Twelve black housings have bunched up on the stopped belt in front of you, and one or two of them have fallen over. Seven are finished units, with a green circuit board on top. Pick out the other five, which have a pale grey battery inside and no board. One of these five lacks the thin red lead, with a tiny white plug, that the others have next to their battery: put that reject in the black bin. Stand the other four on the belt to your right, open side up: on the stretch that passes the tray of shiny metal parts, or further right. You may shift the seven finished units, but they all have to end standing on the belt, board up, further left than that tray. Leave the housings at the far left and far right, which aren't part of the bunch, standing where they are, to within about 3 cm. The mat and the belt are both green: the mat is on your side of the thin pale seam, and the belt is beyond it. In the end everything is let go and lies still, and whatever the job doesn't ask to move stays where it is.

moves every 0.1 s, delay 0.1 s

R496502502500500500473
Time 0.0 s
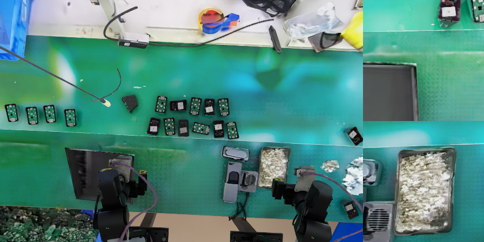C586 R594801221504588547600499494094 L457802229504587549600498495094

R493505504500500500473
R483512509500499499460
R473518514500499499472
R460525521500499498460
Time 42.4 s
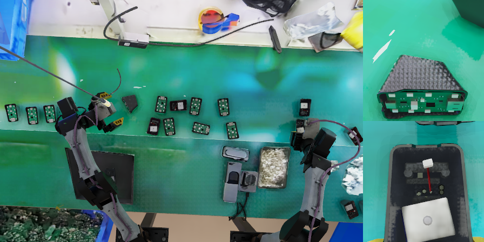C586 R622862260504589546600499493044 L440857287575552541548501412091

R493506495 L509506499499501495500
R494505496 L508506499499501495500
R496501498 L508506498498501495500
R496502498 L508506499499501495500
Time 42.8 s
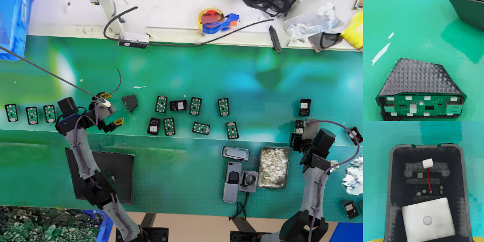C586 R621863260503589545600500494044 L441857287576551541548501412091

R496501498 L508506499499501495500
R496501498 L508506498498501495500
R496501498 L508506498498501496500
R496501498 L508506498498501496500
R496501498 L508506498498501496500
R496502498 L508506498498501496500
R496501498 L508506498498501496500
R496501498 L507506498498501496500
R496502498 L505505499499501497500
R496501498 L502505499
R496501498 L501505499
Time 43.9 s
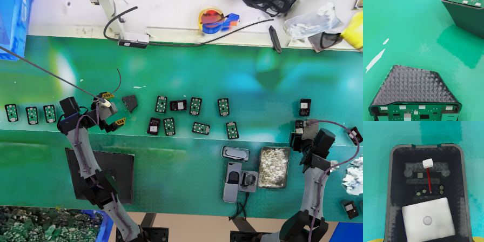C586 R621863260503589545600500494044 L442857287577549540547500412091

R496501498 L500505499
R496501498 L500505499
R496501498500499501524 L502508500
R496501498500499501524 L503510502
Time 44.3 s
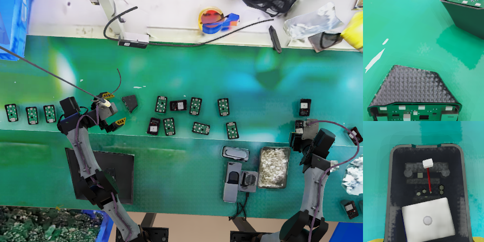C586 R621863260503589546600500494046 L443858287577549540547499412091

R497501498499500501518 L505514504499499498500
R500496501 L507518506
R501490499 L508519507
R501485496 L508517508
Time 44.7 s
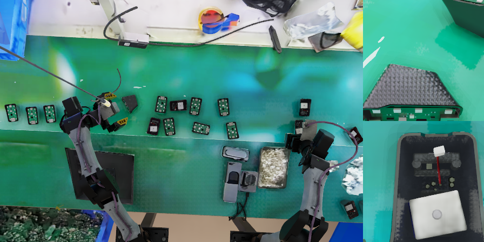C586 R620865259501589545600502495066 L444861287578549540547498412091

R500470488 L508515508
R500455482 L507516507
R500442476502500498500 L507515508
R499438474502500498500 L507516508
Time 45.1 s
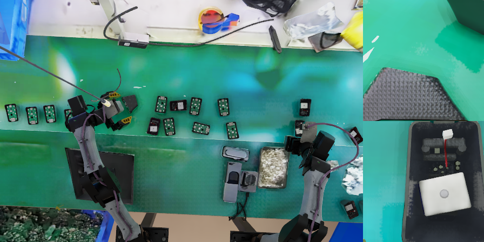C586 R618860256500590544600502495066 L448865289578548540547497412091

R499447474 L507517508
R498456476 L508518508
R498467482 L505517507
R499473487 L503515505
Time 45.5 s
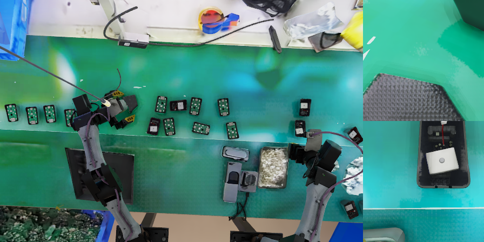C586 R617847249500589545600502496066 L451868291578548540547497412091

R502479493 L500509504
R503481497502501498500 L498505502
R505482499503501497500 L498503502
R505481500503501497500 L498503501
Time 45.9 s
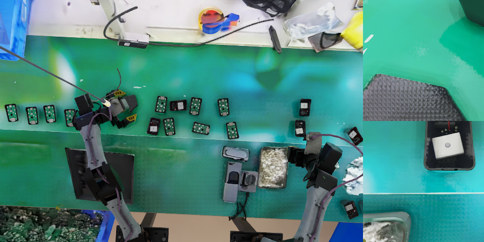C586 R616845246499590543600503496066 L451870291578548540547497412091

R505481500503501497500 L498503502
R505481500503501497500 L498503502
R505481501503501497500 L498503502
R505481501504501497500 L498503502
R505483501503501497500 L498503502
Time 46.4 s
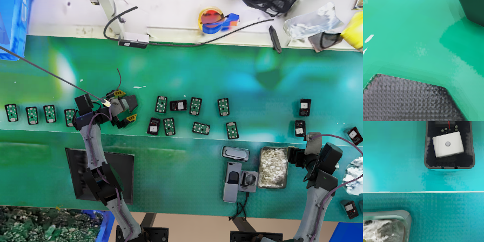C586 R616844246499590543600503496066 L451870291578548540547497412091

R505487501503501497500 L498503502
R504489501502501498500 L498503501
R504490501502501498500 L499501501
R504490501502501498500
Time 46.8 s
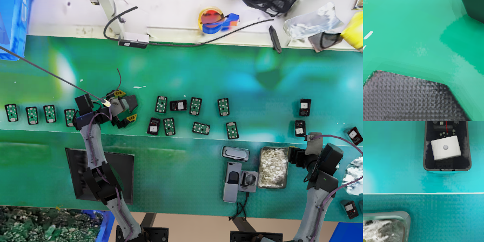C586 R616843246499590544600503496066 L451871291578548540547497412091

R504490501502501498500
R504490501502501498500
R504490501502501498500
R504490501502501498500
R503491501
R502496500
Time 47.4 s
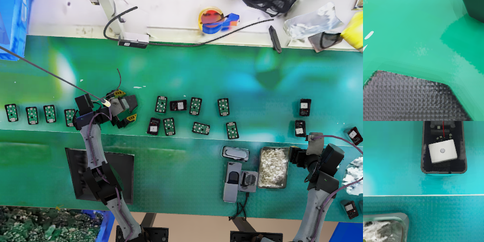C586 R616841246500589545600502496066 L451871291578548540547497412091

hold
R501502499
R501502499
R501502499
R501502499
R501502499
R501502499
R501502499
R501502499 L499500500500500501460
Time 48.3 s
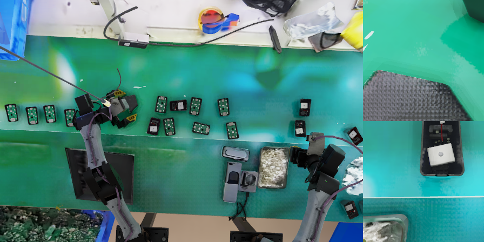C586 R617840246501589546600501496066 L451871291578548540547497412091

R501502499 L499500500500500501460
R501502499 L499500500500500501477
R501502499 L499500500500500501480
L499500501500500501480
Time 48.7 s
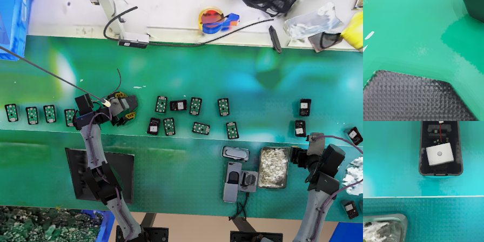C586 R617840246501589546600501495066 L451871292578548540547497412071

L499500501500500501480
hold
hold
hold
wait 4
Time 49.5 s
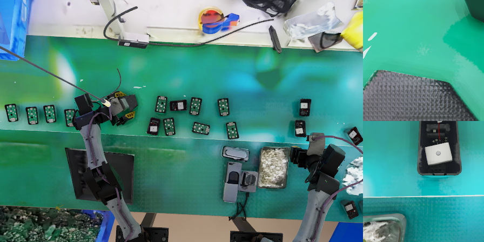C586 R617840246502589546600501495066 L451871292578548541547498412071

hold
hold
R494502502500500500484 L500495499
R488502503500500500484 L500489500
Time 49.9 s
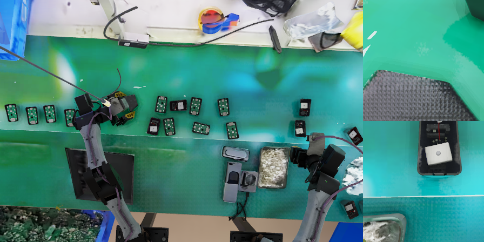C586 R617840246502589546600501495063 L451871292578549540547497412071

R472502508501500501474 L500479499500502505490
R457502512502499501482 L499470499500503510490
R438500519504499501473 L492467494499506522490
R429498523505500501482 L488466489497509531490
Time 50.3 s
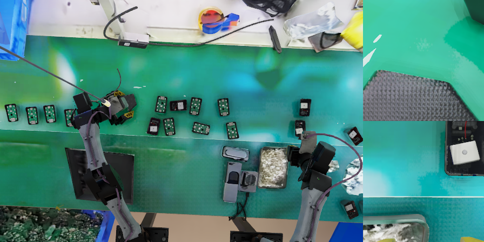C586 R608842248500590544600501498030 L450867292575553539547498412071

R425497526506502501491 L477470479496511539490
R425498526507504501500 L468475469495512543490
R426499526507506501500 L453485457494512545490
R427501527506506502500 L441487453494512547490
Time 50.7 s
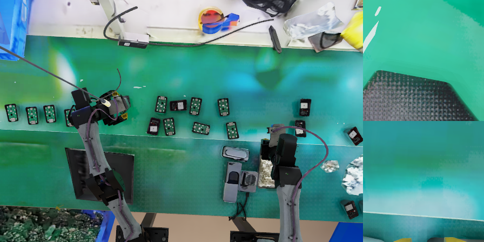C586 R581842255496588547600502505017 L443862289555577530537510408071

R427504529505506502500 L443491457495512546490
R427504533506506502500 L445494463496512545490
R426501534507506502500 L457497476498511541490
R425499533507506502500 L467496488500510538490
